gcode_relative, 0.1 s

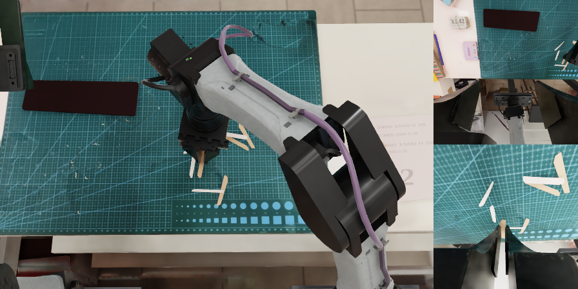R 257 21 44, 0 1 -100, -18 -98 -1, 7. L 273 275 306, 45 -1 -89, 1 -100 2, 87. Camera -6 -10 850, 33 1 -94, -1 -100 -1

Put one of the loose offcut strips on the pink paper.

T1 G91 G1 X1.0 Y-0.5 Z-0.4 A0.0 B0.0 C0.0 S0.0
